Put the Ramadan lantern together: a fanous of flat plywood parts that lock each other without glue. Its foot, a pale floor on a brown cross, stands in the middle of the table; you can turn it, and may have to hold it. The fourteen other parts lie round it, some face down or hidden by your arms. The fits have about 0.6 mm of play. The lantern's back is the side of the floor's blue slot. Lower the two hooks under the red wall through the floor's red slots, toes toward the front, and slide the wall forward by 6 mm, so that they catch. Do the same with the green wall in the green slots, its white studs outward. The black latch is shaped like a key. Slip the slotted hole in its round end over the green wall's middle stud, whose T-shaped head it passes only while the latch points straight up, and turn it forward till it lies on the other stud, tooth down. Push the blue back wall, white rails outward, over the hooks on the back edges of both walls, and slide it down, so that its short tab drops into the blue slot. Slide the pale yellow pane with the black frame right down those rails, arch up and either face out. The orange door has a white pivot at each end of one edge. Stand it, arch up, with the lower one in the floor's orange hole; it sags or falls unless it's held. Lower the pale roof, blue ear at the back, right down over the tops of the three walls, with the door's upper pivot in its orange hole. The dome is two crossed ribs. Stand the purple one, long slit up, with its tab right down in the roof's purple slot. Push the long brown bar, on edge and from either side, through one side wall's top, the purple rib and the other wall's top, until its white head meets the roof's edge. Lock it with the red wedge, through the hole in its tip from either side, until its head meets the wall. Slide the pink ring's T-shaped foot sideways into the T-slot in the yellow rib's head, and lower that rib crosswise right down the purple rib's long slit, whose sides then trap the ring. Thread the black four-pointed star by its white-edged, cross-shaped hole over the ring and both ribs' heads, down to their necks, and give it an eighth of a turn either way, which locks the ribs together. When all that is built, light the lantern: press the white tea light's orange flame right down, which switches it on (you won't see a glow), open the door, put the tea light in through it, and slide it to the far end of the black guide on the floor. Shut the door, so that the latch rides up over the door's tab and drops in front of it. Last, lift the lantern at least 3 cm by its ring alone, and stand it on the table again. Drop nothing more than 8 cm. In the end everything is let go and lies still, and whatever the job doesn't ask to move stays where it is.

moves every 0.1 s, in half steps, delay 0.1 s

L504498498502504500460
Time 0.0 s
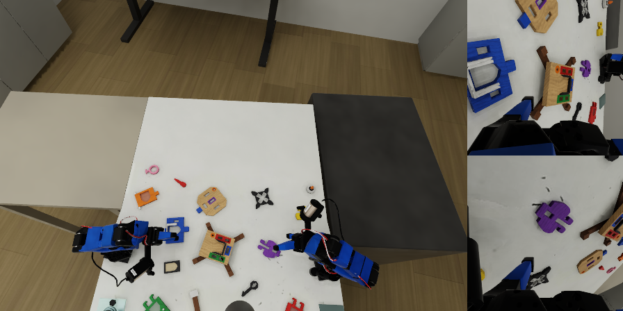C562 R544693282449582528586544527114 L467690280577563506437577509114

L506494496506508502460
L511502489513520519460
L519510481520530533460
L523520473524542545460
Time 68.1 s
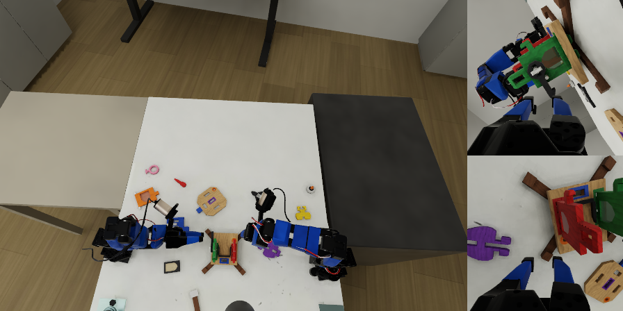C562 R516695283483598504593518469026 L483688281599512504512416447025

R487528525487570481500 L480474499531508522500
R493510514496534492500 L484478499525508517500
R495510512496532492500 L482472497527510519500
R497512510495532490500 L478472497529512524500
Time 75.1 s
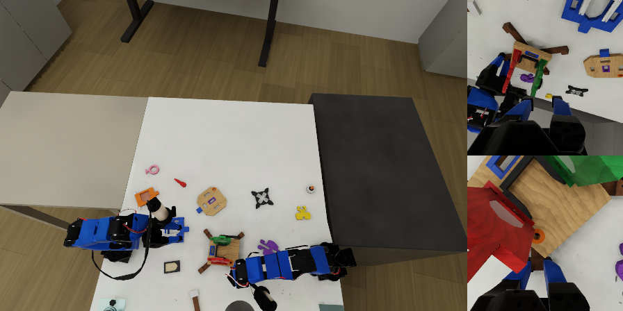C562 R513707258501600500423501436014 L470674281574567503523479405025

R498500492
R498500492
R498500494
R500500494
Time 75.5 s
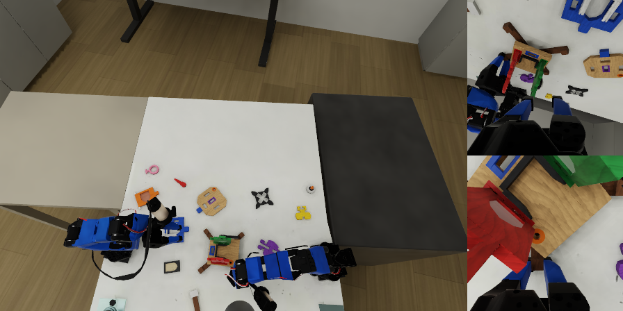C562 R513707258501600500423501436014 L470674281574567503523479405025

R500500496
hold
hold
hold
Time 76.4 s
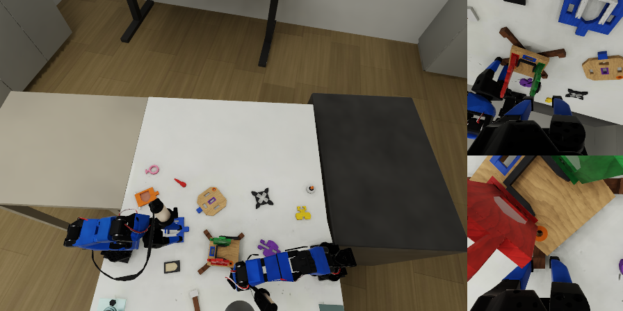C562 R513707256500600500424501435023 L470676281569572503522483404025

R496492502500502502500 L494572536514512571500
R496486502 L494580540506516580500
R502470502500490504500 L494574536498514574500
R506458504498480508500 L494564532491514563500
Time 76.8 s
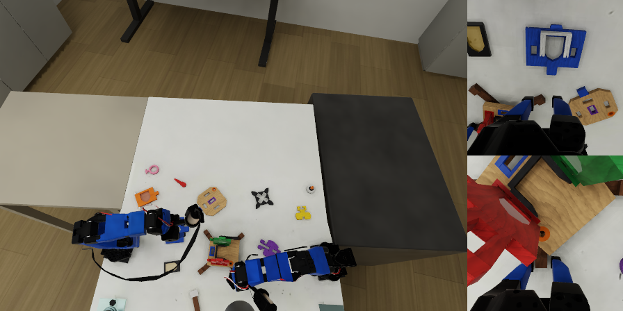C562 R512704256499600500425499434024 L469694288517598504511502401025

R514454505501452520500 L497540522494508536500
R518456507504430530500 L499520512497500516500
R522458509508422536500 L500506508
R526460509516416537500 L498502506
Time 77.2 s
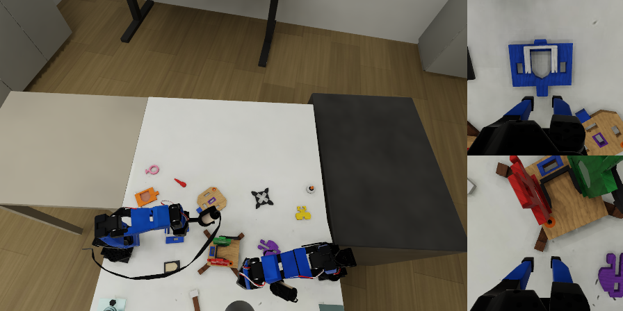C562 R515695257482598498457490410024 L468699291500600500505500400025

R528460509522416537500 L500500506
R526458507526420539500 L500500506
R526456505532422542500 L500500506
R526456505538424544500 L500500506
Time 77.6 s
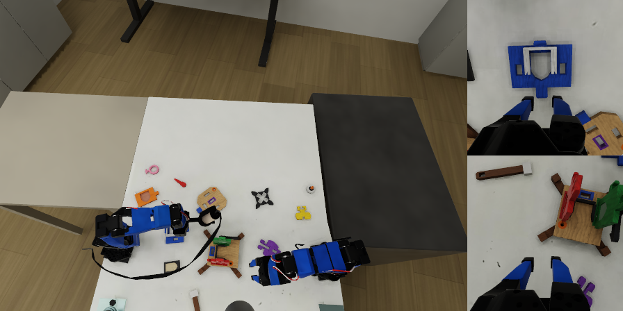C562 R520686259456590493521503402024 L468699291499600500506500400025

R528458505542428542500
R530458502548432542500
R528462503546442538500
R524466503544452534500
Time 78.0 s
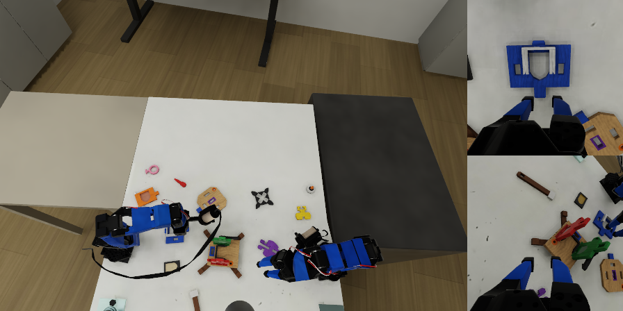C562 R525676260433574489560545434024 L468699291499600500507500400025

R516480501527472521500
R508492502512488507500
R504498502506494502500
hold
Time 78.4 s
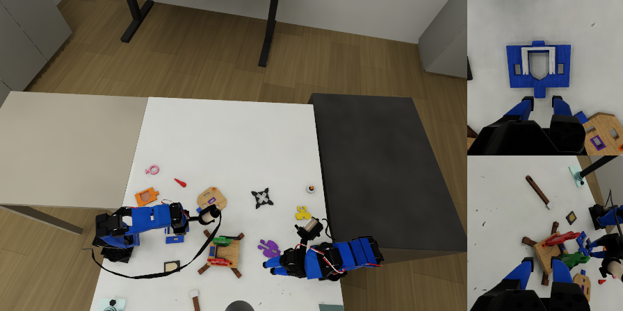C562 R528672260426567488564562455024 L468699291499600500507500400025

hold
hold
L500504496
L500510492
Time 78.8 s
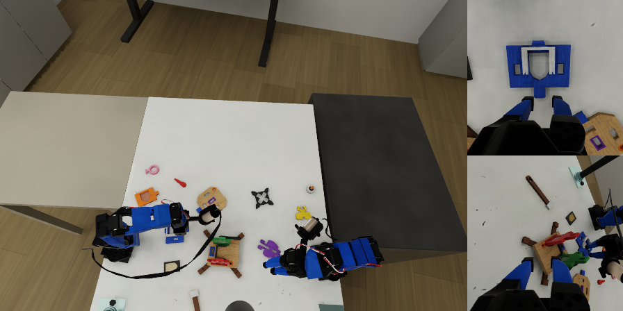C562 R528672260426566488564563455024 L468699291499600500507500400025

L500522492
L498530492
L498524492
L498516492
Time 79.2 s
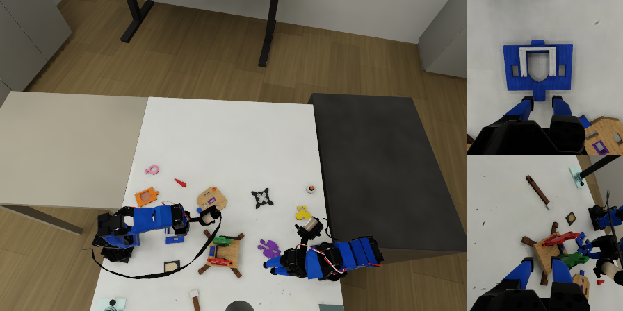C562 R528672260426566488564563456024 L468703291499600500507500400025

L498514492
L498516492
L498520494
L496520494
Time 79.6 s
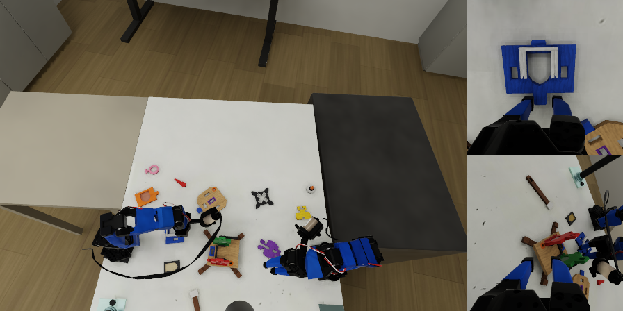C562 R528672260426566488564563456024 L469706291500600500507500400025

L496510502500500500491
L499502510500500500491
L500502508500500500477
L498502502500500500482
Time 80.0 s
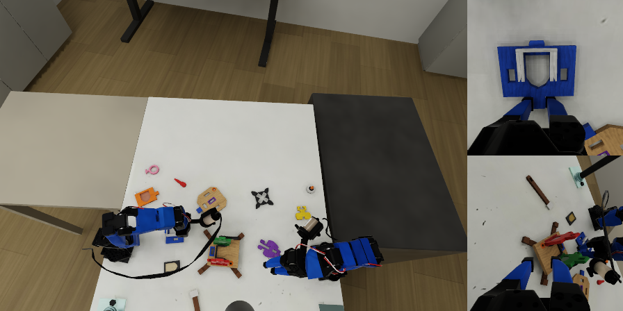C562 R528672260426566488564563456024 L468707292499600500507500400017

L498502500500500500485
L500502500500500500485
L500502500500500500485
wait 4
L502494500
R500498500500500502500 L504488500502500496490
R498498500 L504472498
R498498500500500502500 L506458494502502494490
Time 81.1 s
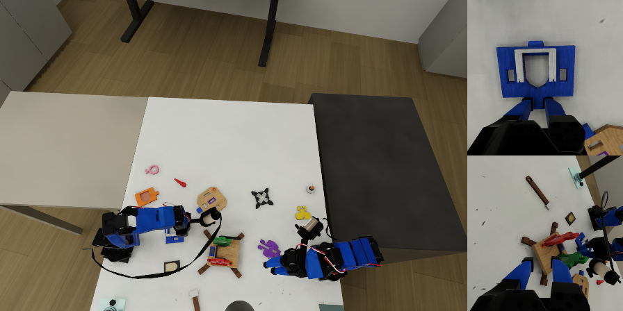C562 R528672260426566488563563456024 L468706292499600500507500400015

L512460491505502482490
L513468489507502472490
L505478488505504480490
L503486490503502486490
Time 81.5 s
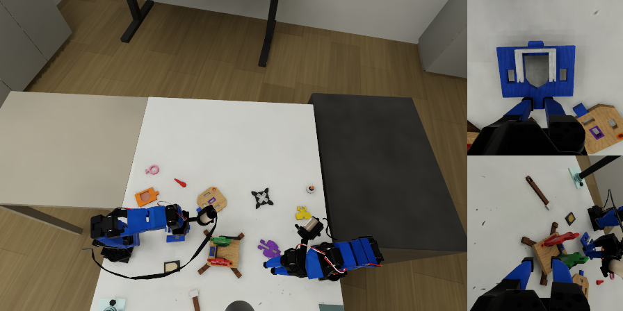C562 R528672260426566488563563456024 L470700291512599503505503400015

L502492492502500492490
L500496494
L500498494
L500498494
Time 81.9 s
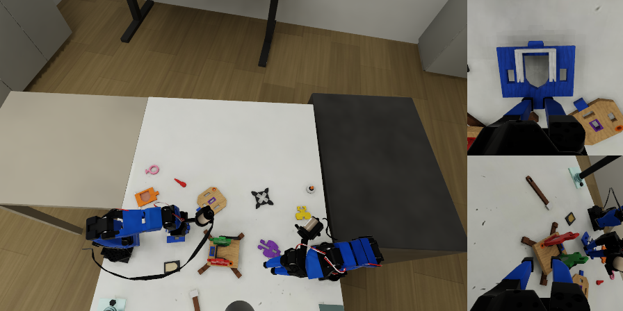C562 R528672260426566488563563456024 L470699291516599504505504400015

L500498494
L500496496
L500498498
hold
hold
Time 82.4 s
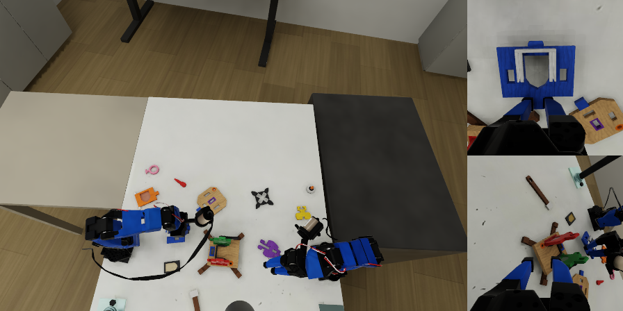C562 R528672260426566488563563456024 L471698291517598504505504400015

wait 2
L502498498500500498490
L502498498502500494490
L510492491505502476490
L517486487506504460490
L521480483507508448490
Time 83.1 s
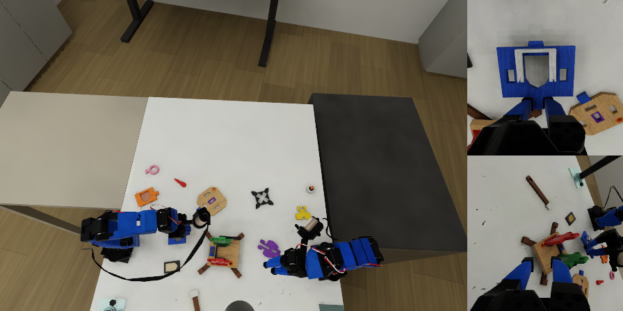C562 R528672260426566488563563456024 L473696289534594507505506400015

L521478479507508442490
L521474477503508438490
L519476475501508438490
L519476475499508438490
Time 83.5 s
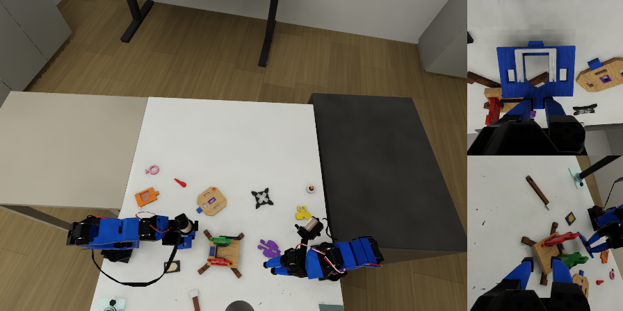C562 R528672260426566488563563456024 L477692285568573507503508400015

L517476473497510440490
L515478471495510442490
L515484473493510444490
L517486475493510450490
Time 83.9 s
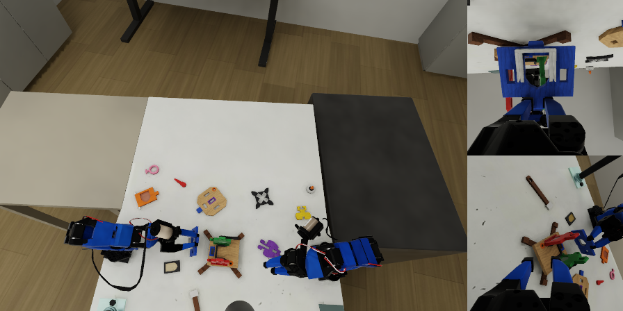C562 R528672260426566488563563456024 L481685279595531500499504400015

L519490475492510454490
L523496481494508470490
L527500487495504480490
L518506495498502494490
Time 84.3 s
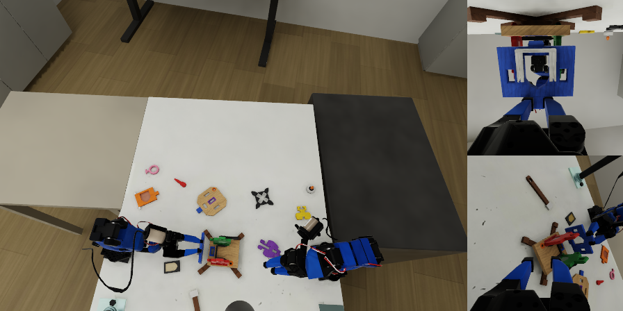C562 R528672260426566488563563456024 L486683275600503493493500400015

L510506499500500502490
L506502500
L504502500
L504502500
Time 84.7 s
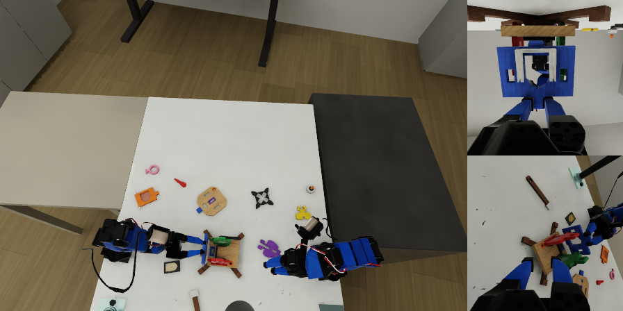C562 R528672260426566488563563456024 L486683274600502492492500400015

hold
hold
hold
hold
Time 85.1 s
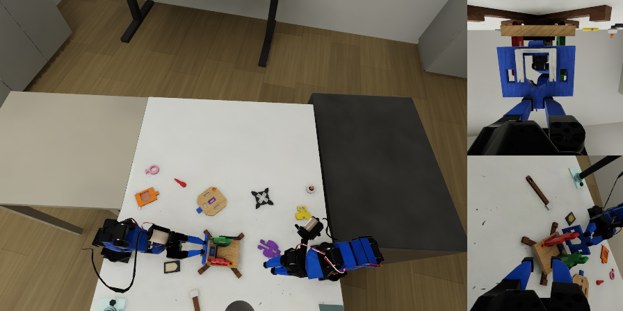C562 R528672260426566488563563456024 L487683274600502492492500400015

hold
hold
L504498502504500498490
L508496504508498496490
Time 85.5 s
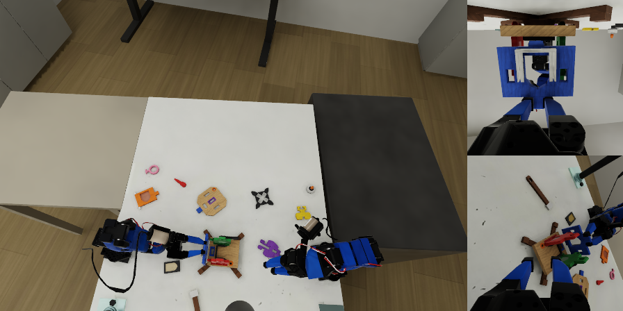C562 R528672260426566488563563456024 L487683274600502492492500400015

L508500504
L506504502502500500490
L504504502
L506500502
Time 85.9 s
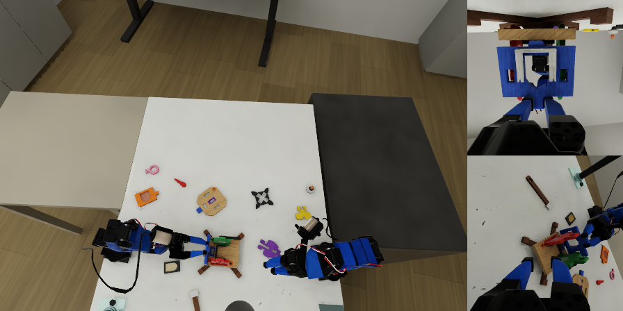C562 R528672260426566488563563456024 L488684274600502492492501400015

L506502502
L506502502
L504502502
hold
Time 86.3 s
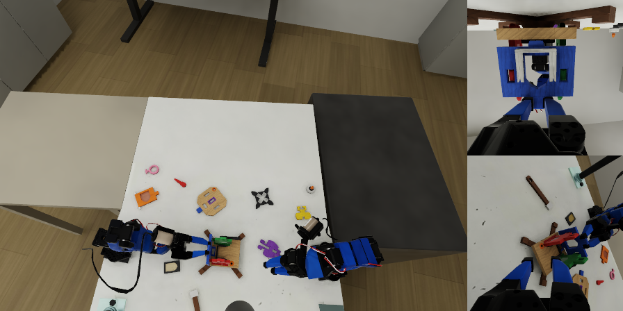C562 R528672260426566488563563456024 L490684274600501492492501400015

hold
hold
L504500500
L508500498
L508500500
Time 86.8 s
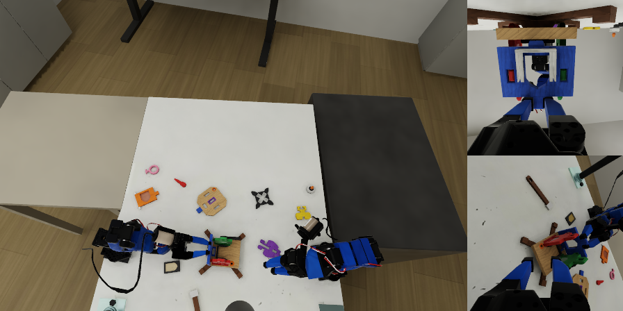C562 R528672260426566488563563456024 L490684274600501492492501400015

L508500500
L510500499
L508500500502500502490
L504498500
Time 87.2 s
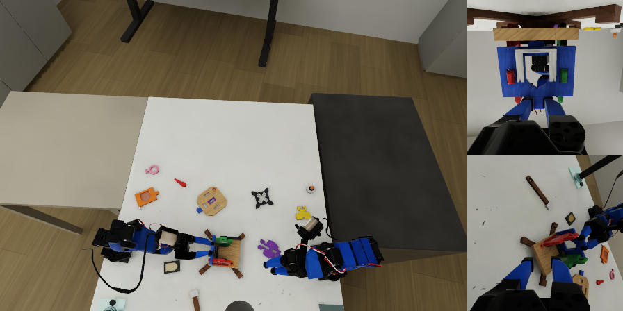C562 R528672260426566488563563456024 L492684274600502492492501400015

L502496500
hold
hold
hold
hold
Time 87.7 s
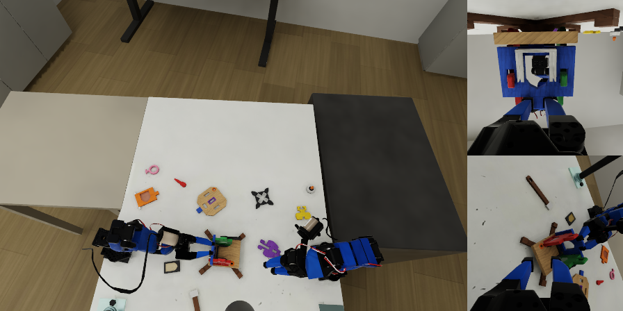C562 R528672260426566488563563456024 L492685274600503493492502400015

L502496502502500496490
L502496504500498494490
L502500506
L501502510500496496490
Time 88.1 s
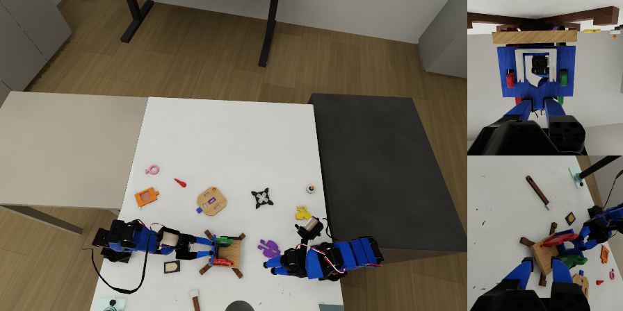C562 R528672260426566488563563456024 L493684274600502492492503400015

L500502500500500498490
L500502492498502498490
L500502492498504500490
L500504502500500500490
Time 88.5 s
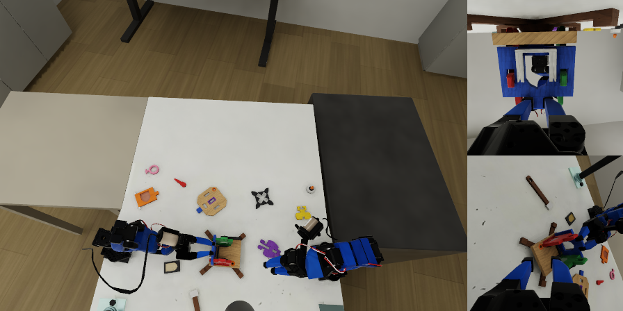C562 R528672260426566488563563456024 L493685274600501492492503400015

L500506508500496498490
L500504506
L500508506
L500510504
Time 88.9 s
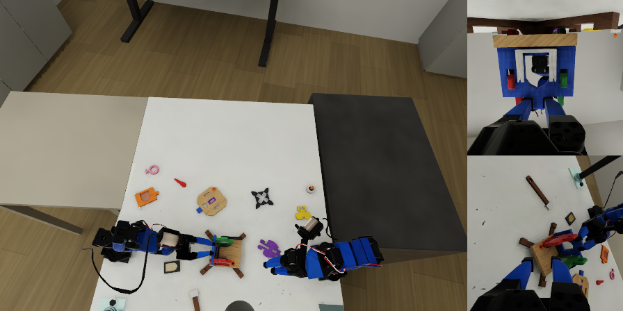C562 R528672260426566488563563456024 L493685274600500492492503400015

L500508502
L498506502
L498508504
L498508504
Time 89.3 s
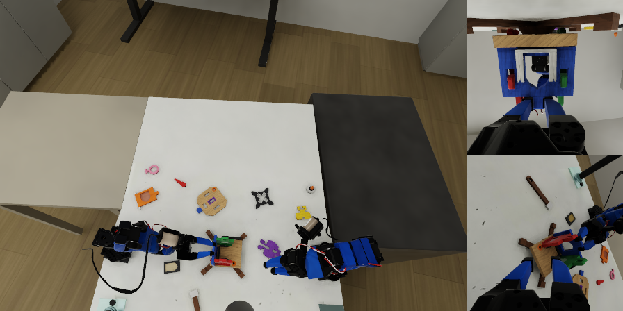C562 R528672260426566488563563456024 L493685274600499492492503400015

L498506502
L498506502
L498506502
L498506502
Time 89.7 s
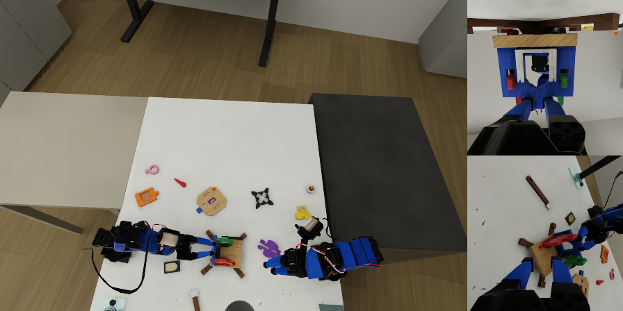C562 R528672260426566488563563456024 L493685274600499492492503400015

L500504502
hold
hold
L500500498500502500514
R498502500 L502498492500504500509
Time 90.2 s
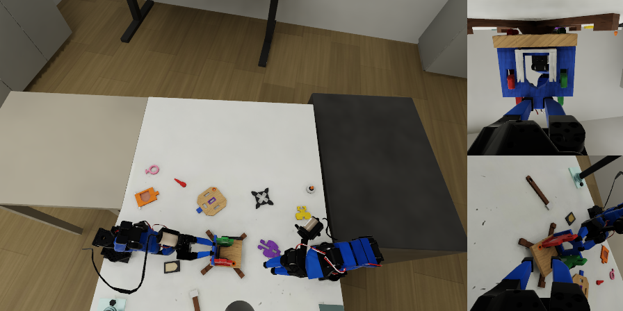C562 R528672260426566488563563456024 L493685274600498492492503400016

L501498490500504500506
R498502500 L499494490
L498488492500502496500
L494484494500502492500
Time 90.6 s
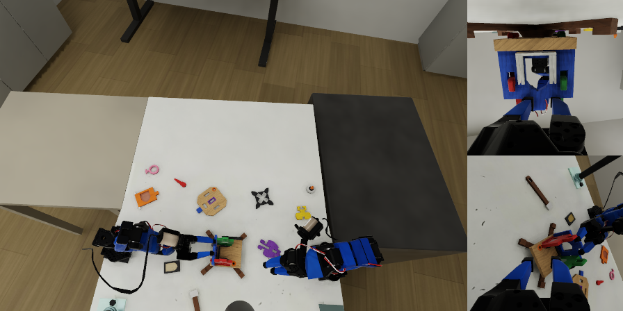C562 R528672260426566488563564456024 L493686274600499492492503400023

L480488495498504500519
L468490494494504508519
L461494486491508522513
L457504480490510541500
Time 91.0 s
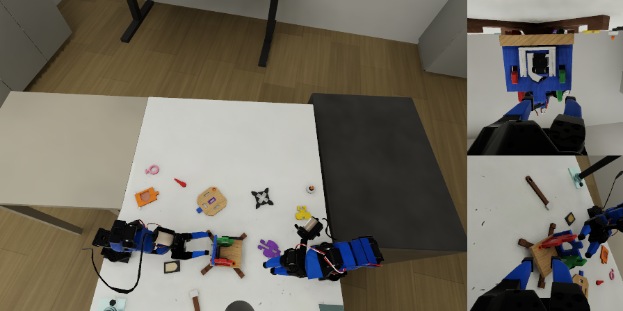C562 R528672260426566488563564456024 L487686273599510491491500400042

L461502478490508543500
L473498481491506528500
L471502481490506537500
L465506478489504553500
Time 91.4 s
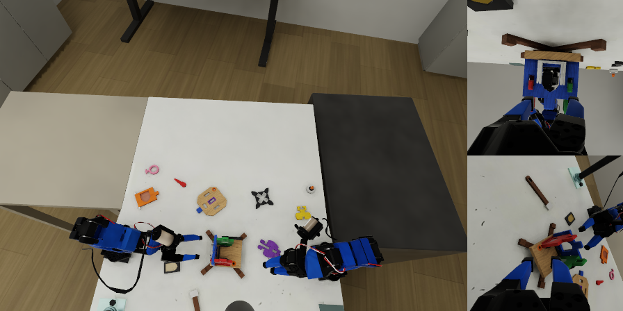C562 R528672260425566488563564456024 L481689271592537487490492401042

L465498478491504553500
L467498480495502552500
L461510482497500558500
L459512484501498560500
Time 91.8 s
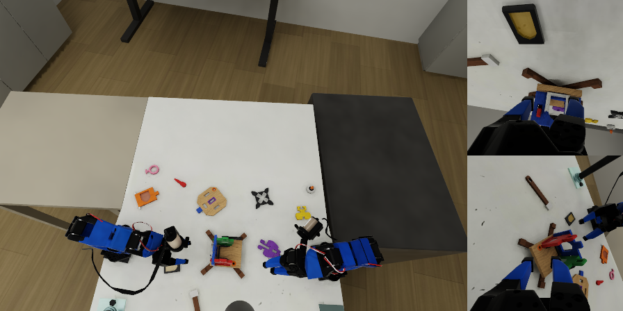C562 R528672260425566488563564456024 L473692268566574485496484401042

L459512486505496560500
L461510488507494558500
L459510490511494557500
L466508492513496549500
